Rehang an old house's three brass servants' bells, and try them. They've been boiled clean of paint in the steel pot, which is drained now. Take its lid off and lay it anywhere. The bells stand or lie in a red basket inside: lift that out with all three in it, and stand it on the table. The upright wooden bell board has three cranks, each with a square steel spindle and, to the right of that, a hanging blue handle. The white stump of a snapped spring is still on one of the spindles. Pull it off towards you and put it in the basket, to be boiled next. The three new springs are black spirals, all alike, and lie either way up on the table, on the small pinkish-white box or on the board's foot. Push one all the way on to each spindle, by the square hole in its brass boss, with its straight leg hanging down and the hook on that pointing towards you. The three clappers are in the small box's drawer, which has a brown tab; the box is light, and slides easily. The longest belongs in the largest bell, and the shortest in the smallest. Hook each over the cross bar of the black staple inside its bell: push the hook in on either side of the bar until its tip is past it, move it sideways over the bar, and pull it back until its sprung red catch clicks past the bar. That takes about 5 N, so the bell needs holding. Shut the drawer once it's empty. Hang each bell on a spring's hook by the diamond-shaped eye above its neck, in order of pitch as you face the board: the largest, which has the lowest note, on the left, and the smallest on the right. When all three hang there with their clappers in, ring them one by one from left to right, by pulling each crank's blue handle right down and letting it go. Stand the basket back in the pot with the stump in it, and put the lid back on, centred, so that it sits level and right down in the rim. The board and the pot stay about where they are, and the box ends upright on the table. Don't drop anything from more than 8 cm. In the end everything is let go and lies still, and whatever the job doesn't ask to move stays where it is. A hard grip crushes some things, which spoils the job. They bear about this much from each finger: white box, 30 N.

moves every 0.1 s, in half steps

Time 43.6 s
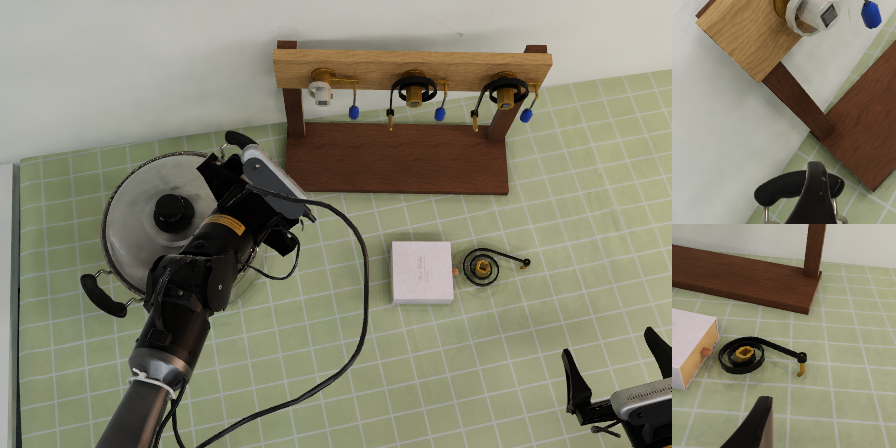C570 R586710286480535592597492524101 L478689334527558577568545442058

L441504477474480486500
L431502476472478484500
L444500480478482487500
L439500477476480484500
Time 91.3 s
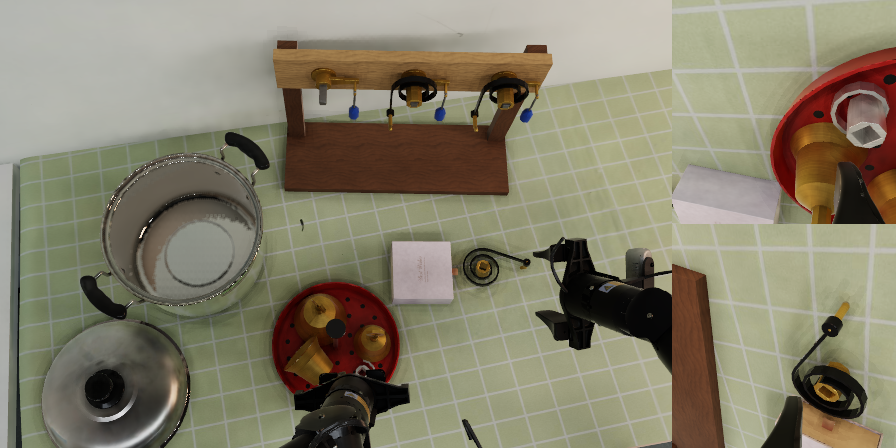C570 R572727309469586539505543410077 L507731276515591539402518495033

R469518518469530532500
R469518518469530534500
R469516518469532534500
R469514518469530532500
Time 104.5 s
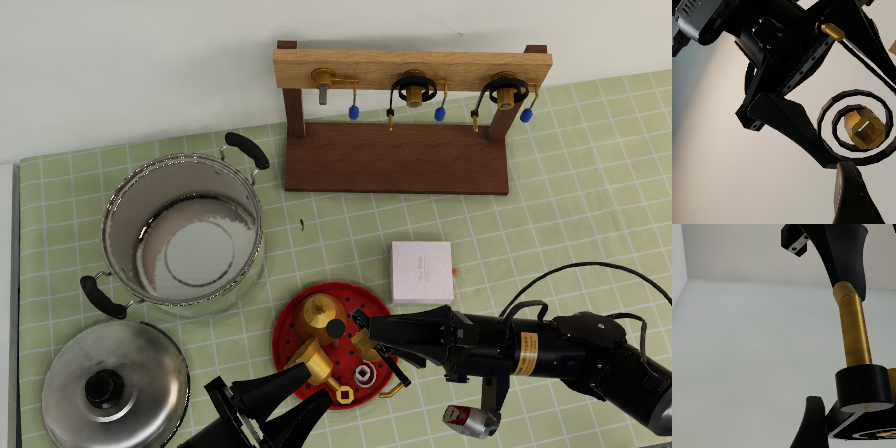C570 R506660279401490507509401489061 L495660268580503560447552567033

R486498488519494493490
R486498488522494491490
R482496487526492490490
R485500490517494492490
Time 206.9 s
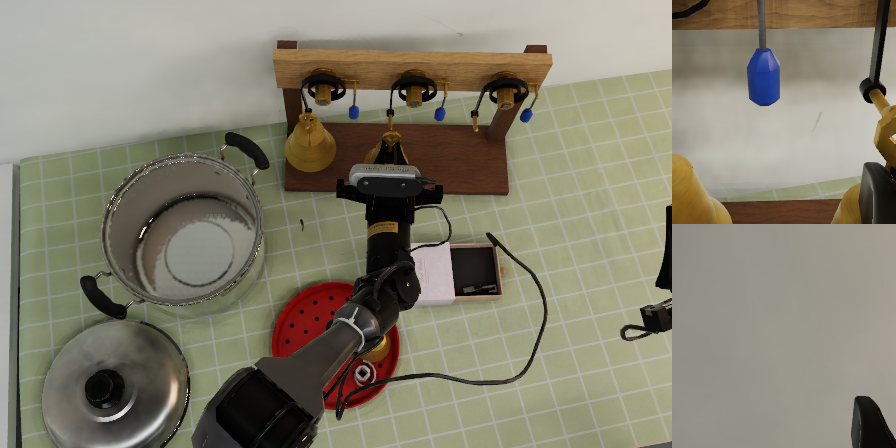C570 R575629302470463588590518538021 L518711356505519598600501494011

hold
hold
hold
hold
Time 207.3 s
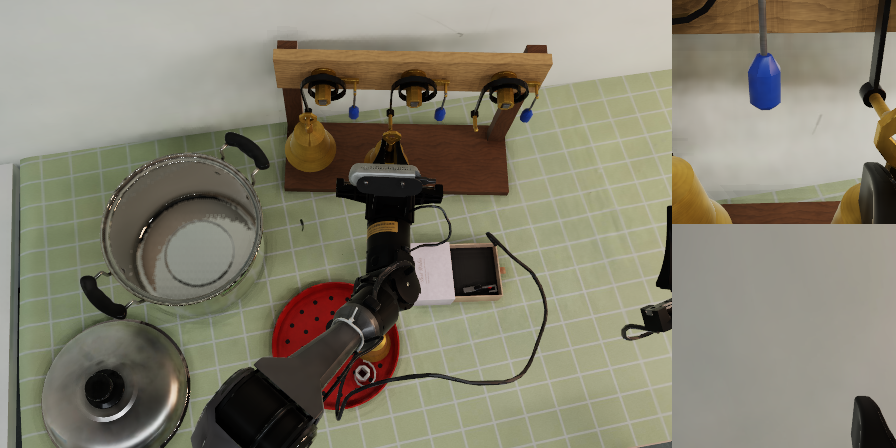C570 R575629302470463588590518538021 L518710356505519598600501494011

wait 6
L500500498500496498490
L499498494502494498490
L499498496502494498490
L498498498502494498490
L500502502
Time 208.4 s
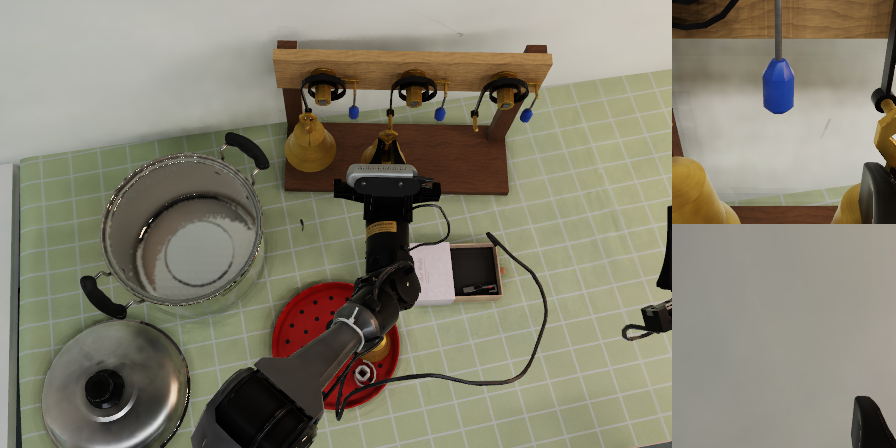C570 R575629302470463588590518538021 L517710357503518598600501497011

L501504506
L501504510
L500508514
L502514514
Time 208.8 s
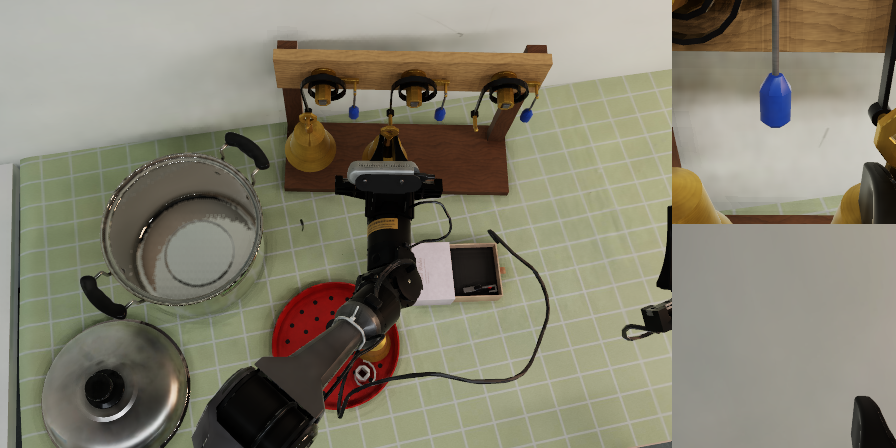C570 R575629302470463588590518538021 L517708358503516599600500497011

L502518516
L504520517
L501520518
L502518514
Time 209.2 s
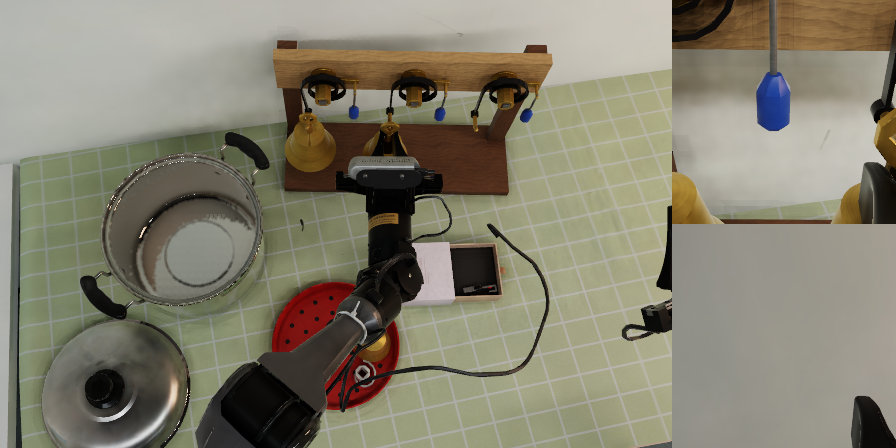C570 R575629302470463588590518538021 L517710360502517599600500498011

L501516510
L503510505
L504510503
L504510503
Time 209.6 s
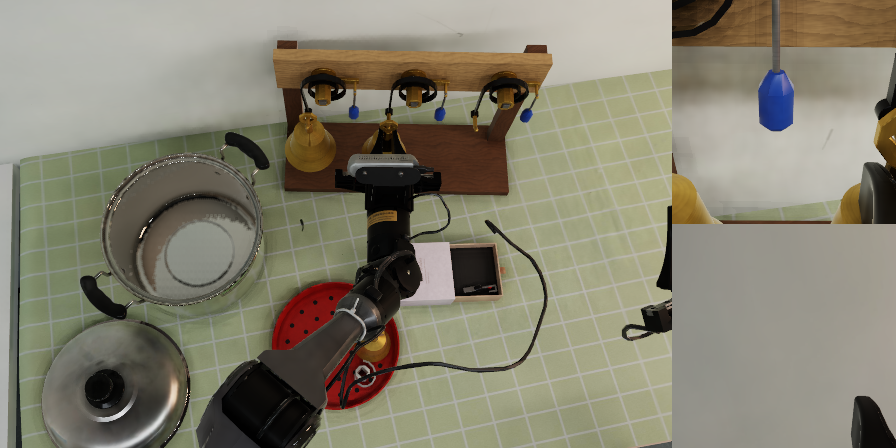C570 R575629302470463588590518538021 L517710361502517599600500498011

L504510503
L502508500
L502506500
L502506500
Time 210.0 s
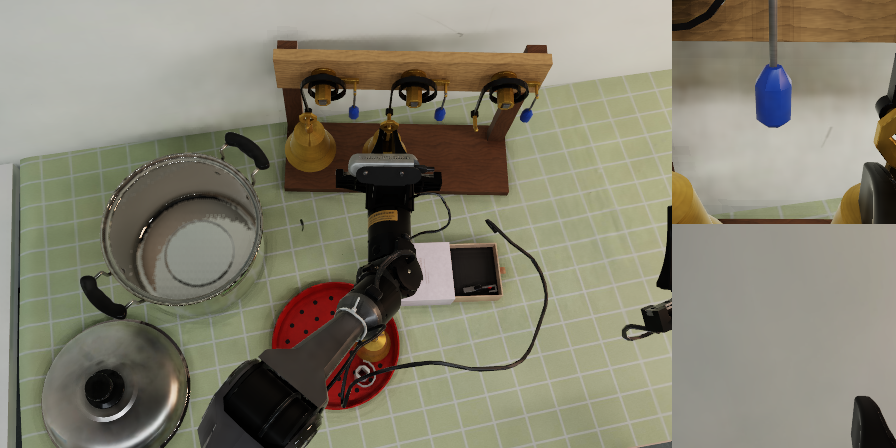C570 R575629302470463588590518538021 L517711361502517598600500498011

hold
hold
hold
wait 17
L499500504498498500490
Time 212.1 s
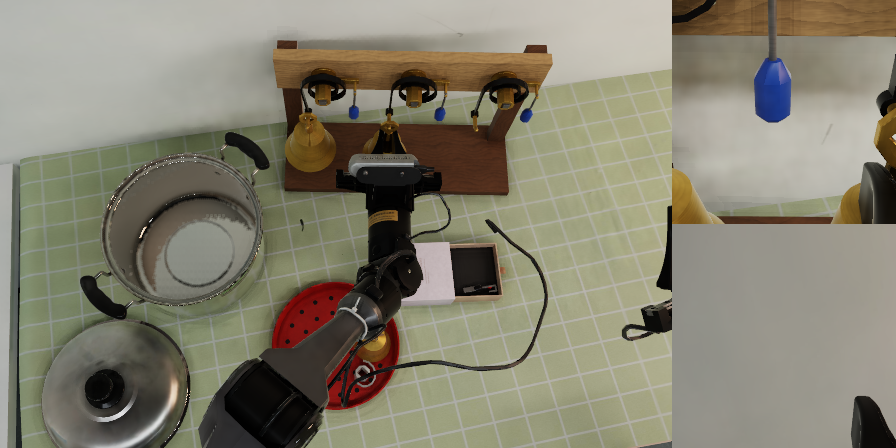C570 R575629302470463588590518538021 L517711361502518598600500498011

L499502508
L498502512
L500504514
L500510514
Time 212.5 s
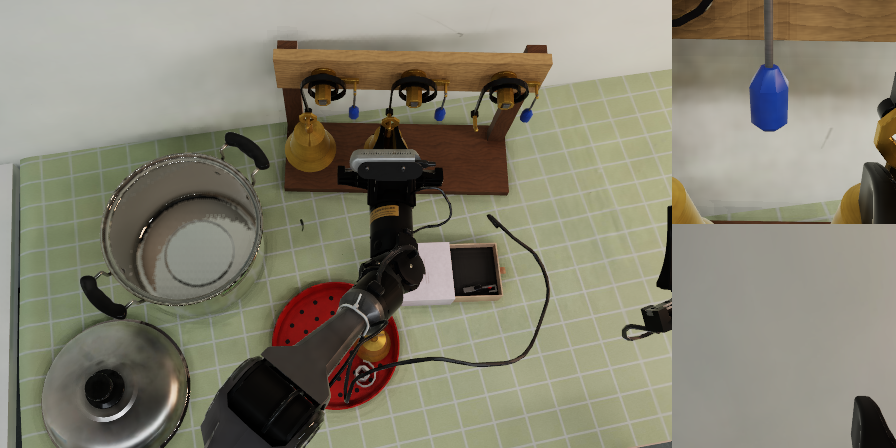C570 R575629302470463588590518538021 L518711363502518598600500498011

L500512512
L499510506
L499506504
L500502502500498502516
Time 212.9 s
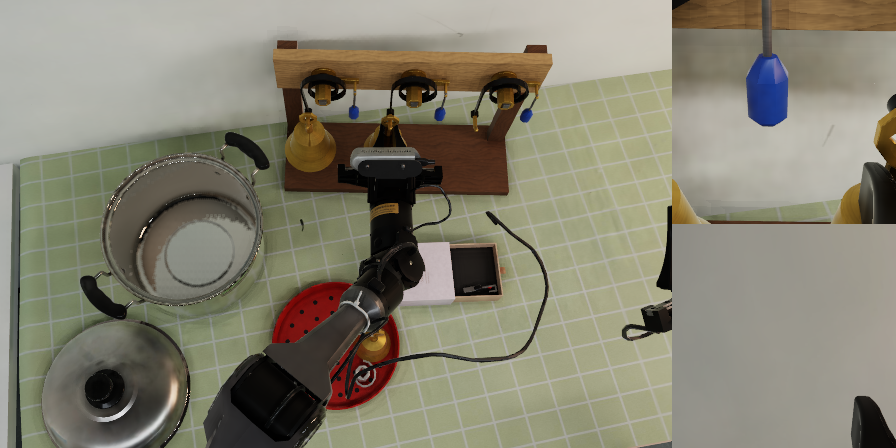C570 R575629302470463588590518538021 L518713364501518598600500499013

L500500502500498502516
L498502500500500502511
L496510497
L498512498
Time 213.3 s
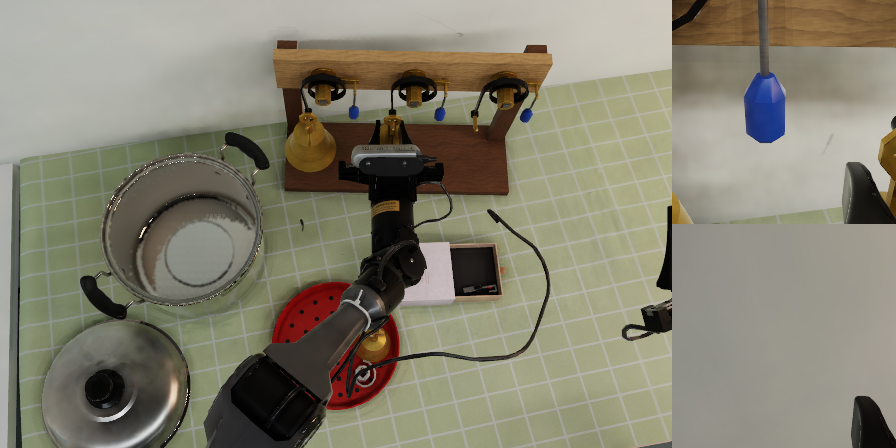C570 R575629302470463588590518538021 L518711364501517598600500499026

L498510498
L498510498
L498508498
L498506498
